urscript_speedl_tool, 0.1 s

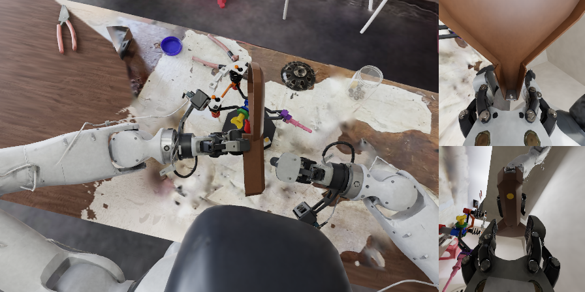R 125 564 152, -98 -4 21, -4 -91 -40, 61. L 55 550 193, 100 -6 2, -5 -91 -40, 61. Camera 868, 0 95 32, 100 0 0

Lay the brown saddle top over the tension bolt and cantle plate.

speedl(in_tool([-0.034, -0.003, 0.064, 0.00, 0.01, -0.08]), a=5) # right
rq_move(124) # right
speedl(in_tool([0.000, 0.000, 0.000, 0.00, 0.00, 0.00]), a=5) # left
rq_move(212) # left
